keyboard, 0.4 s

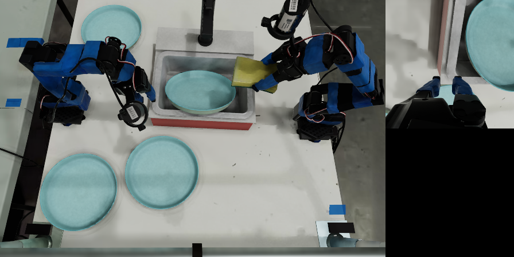R 150 466 292, -64 75 16, 23 -1 97, 43. L -100 543 271, 23 97 -3, 97 -22 8, 21. Camera 669, 1 94 34, 100 -1 0

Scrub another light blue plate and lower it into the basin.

R> x2 L> a57 f13 s34 i5 e33 j2 z13
